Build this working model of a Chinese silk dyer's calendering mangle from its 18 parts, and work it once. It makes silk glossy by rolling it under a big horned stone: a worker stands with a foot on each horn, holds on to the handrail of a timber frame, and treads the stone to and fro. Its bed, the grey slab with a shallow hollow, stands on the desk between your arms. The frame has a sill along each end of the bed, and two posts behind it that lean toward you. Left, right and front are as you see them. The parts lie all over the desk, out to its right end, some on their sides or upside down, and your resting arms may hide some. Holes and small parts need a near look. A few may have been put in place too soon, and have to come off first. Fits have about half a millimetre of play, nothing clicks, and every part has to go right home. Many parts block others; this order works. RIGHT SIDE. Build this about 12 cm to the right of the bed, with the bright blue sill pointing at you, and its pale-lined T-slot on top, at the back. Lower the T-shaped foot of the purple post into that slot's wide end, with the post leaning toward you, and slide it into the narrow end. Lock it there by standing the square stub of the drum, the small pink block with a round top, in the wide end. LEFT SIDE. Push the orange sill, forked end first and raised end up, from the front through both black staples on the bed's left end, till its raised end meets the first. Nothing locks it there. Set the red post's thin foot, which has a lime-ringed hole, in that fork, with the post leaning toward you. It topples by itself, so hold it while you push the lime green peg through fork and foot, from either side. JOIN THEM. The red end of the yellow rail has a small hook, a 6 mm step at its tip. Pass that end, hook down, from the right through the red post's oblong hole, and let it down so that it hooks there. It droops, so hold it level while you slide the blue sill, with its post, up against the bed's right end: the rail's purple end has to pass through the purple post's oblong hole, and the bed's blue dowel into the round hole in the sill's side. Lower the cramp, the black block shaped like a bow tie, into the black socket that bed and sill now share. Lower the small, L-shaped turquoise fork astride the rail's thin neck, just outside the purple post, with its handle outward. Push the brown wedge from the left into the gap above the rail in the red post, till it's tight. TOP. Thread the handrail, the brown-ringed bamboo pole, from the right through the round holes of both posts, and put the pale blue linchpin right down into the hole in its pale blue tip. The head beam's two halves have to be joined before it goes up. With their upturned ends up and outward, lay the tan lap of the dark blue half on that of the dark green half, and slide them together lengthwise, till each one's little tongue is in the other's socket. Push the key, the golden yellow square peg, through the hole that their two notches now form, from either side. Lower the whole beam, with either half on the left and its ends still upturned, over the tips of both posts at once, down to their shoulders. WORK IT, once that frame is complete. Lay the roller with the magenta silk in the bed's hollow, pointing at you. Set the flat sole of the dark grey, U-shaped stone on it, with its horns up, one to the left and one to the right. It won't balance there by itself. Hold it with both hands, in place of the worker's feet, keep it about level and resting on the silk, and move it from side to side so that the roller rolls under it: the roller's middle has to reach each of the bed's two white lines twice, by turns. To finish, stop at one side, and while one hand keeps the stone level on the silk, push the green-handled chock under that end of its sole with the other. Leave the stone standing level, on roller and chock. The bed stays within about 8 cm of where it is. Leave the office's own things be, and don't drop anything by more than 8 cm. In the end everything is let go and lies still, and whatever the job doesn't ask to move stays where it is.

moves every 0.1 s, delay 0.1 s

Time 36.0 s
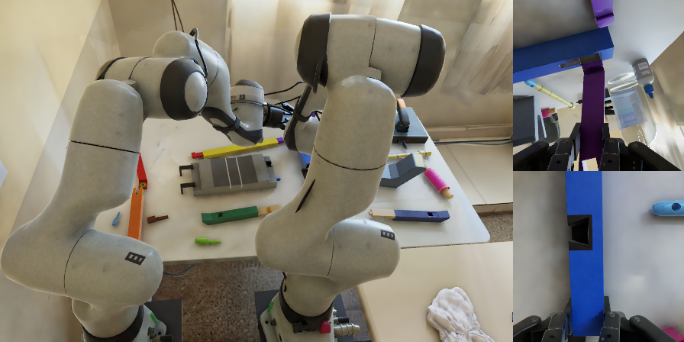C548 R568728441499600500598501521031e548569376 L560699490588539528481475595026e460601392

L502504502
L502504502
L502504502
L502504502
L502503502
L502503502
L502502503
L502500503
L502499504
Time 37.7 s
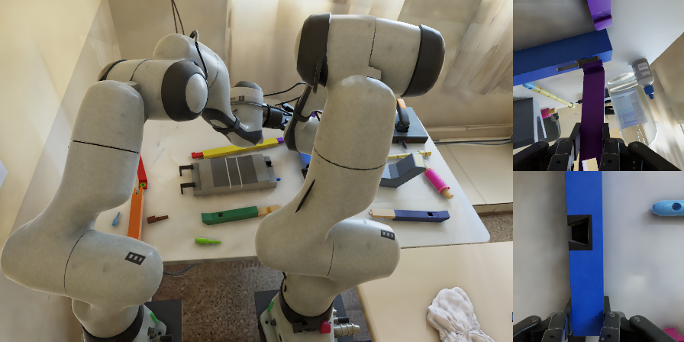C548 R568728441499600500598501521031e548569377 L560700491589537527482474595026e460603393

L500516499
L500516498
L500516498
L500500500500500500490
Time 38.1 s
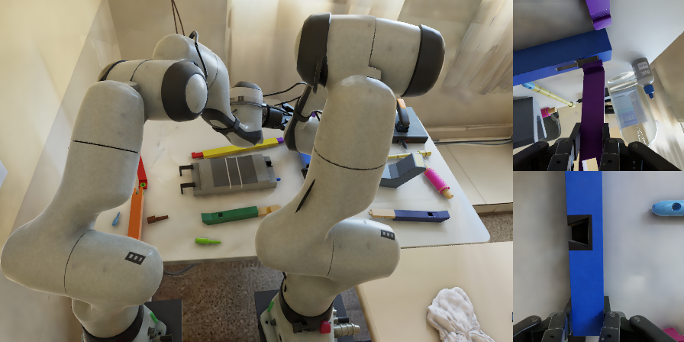C548 R568728441499600500598501521031e548569377 L560700491589537527482474595026e460603393

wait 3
L500496498499499501490
L499492497499498502490
L499492497
L499492497
L498492498
L497493498
L497493497
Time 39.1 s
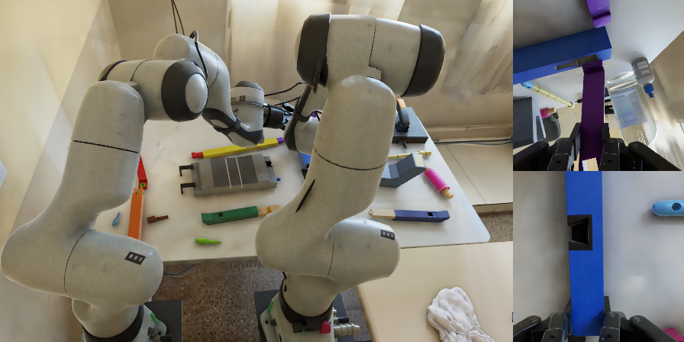C548 R568728441499600500598501521031e548569377 L561700491589537528481474595026e460603393

L498495496
L498498495
L498500494
L499501496
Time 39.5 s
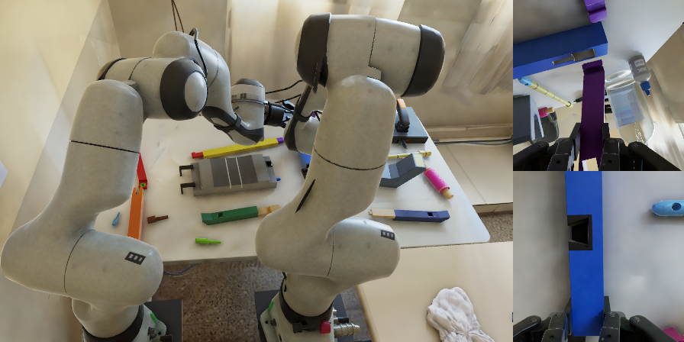C548 R568728441499600500598501521031e548569377 L560698491588538529481474595026e460602392

L499501498
hold
hold
L499500502
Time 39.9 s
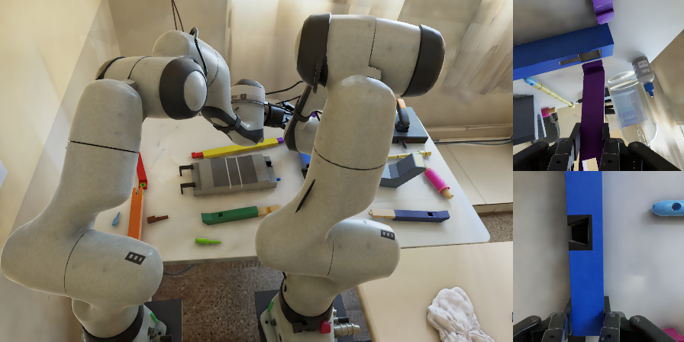C548 R568728441499600500598501521031e548569377 L560698490588539528481475595026e460601391

L499500502
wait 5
L501501501500502500490
L501504502500504500490
L501505502500504499490
L501507502500504500490
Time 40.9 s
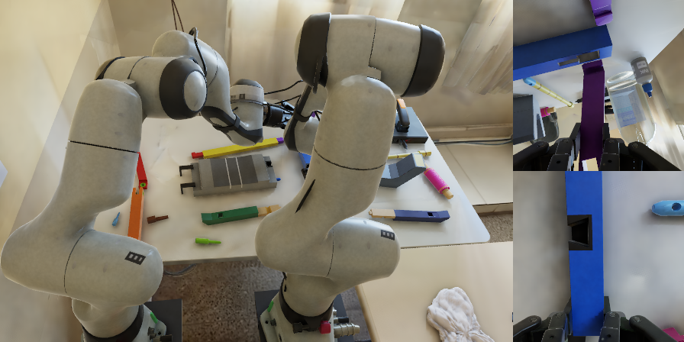C548 R568728441499600500598501521031e548569377 L559698491588538528481475595026e460601391

L503507501500503500490
L504507501500503501490
L505507501
L505507501
L505507501
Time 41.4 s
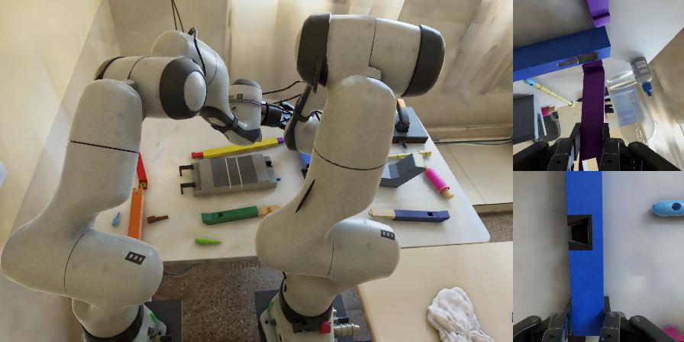C548 R568728441499600500598501521031e548569377 L559698491589538527482475595026e460601392

L504507502
L504506503
L504505503
L503502502
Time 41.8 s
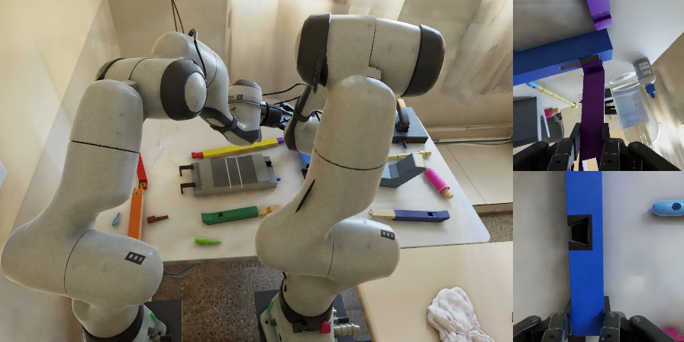C548 R568728441499600500598501521031e548569377 L559700491589538525484475595026e460602392

L502500501
hold
hold
L499500499
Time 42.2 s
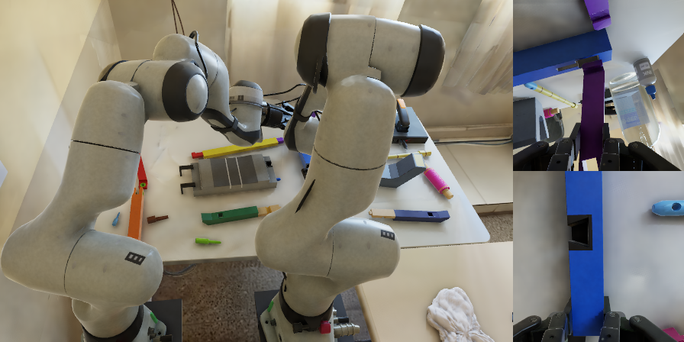C548 R568728441499600500598501521031e548569377 L560700491589538525484475595026e460603393

L499501499
L499503499
L499505499
L499508499500499500490
L499511499500498500490
L499514498500497500490
L499517498500496500490
L499516498500496500490
L499517498501496501490
L500500500500500500490
hold
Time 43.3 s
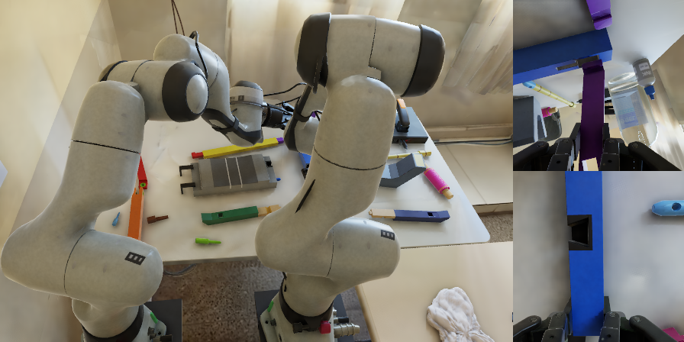C548 R568728441499600500598501521031e548569377 L560700491589537526482476595026e460603393

hold
hold
hold
L500497500
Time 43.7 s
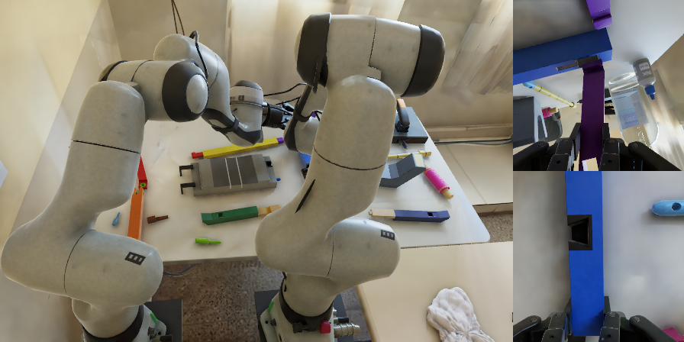C548 R568728441499600500598501521031e548569377 L560700491589538526483475595026e460603393

L500494500
L499493499501498499490
L498493497502497499490
L498493497502497499490
L496494498502497499490
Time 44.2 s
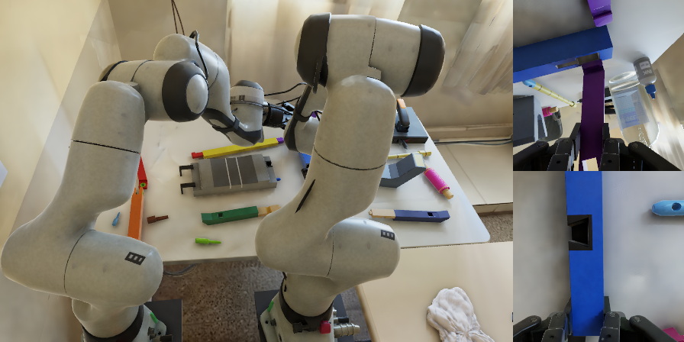C548 R568728441499600500598501521031e548569377 L561700491589537526483476595026e461603393

L495494498502498499490
L494495498502498499490
L494495498502498499490
L495495498
L495495497
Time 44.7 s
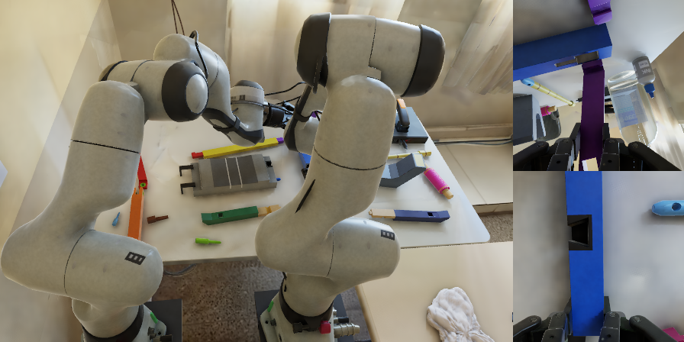C548 R568728441499600500598501521031e548569377 L561699492589537527481475595026e460603393

L496496496
L497496496
L498496497
L499497498
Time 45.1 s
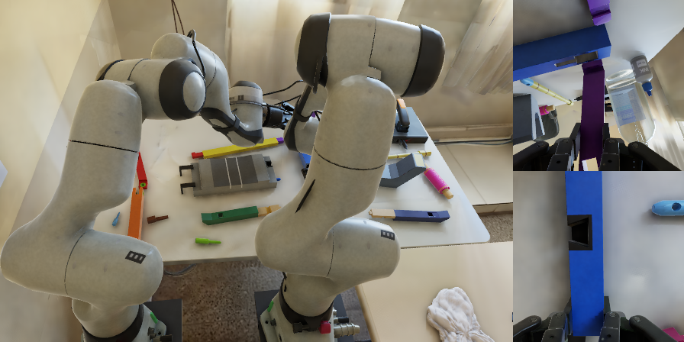C548 R568728441499600500598501521031e548569377 L560699491589536528480474595026e459603393

hold
hold
hold
L500502501
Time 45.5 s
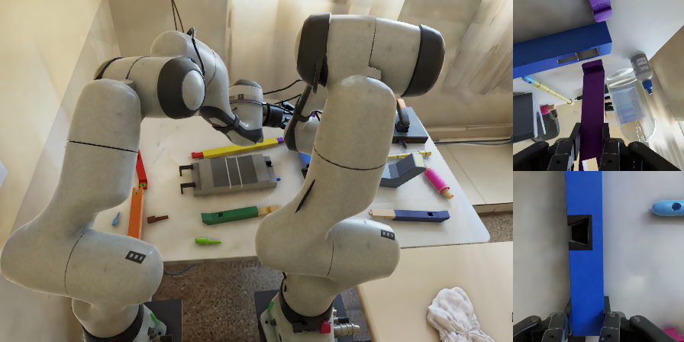C548 R568728441499600500598501521031e548569377 L560698490589536528480474595026e459601392

L500502501
L500501502
L500501502
L500501502
L501501502
L501501502
L501501502
L501501502
L501501502
L501501502
L501503502500498500490
L502505502500496500490
L502507502500496500490
L503509500
L504508498
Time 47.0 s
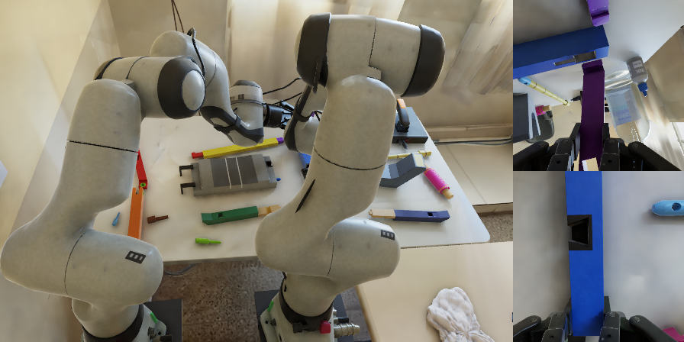C548 R568728441499600500598501521031e548569377 L559698492588536531477475594026e459601392

L504506498
L504504498
L504503499
L504502499
